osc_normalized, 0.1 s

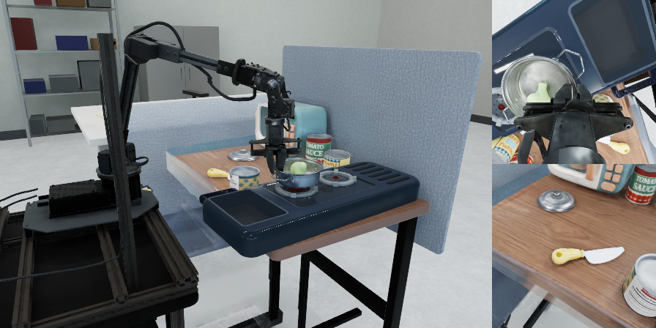R 266 -250 89, 3 -2 -100, -93 37 -3, 10. Camera -82 -849 331, 41 86 -32, 90 -43 0

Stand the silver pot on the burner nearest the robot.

[0.002, -0.001, -0.002, 0.002, 0.005, -0.010, 0.19]
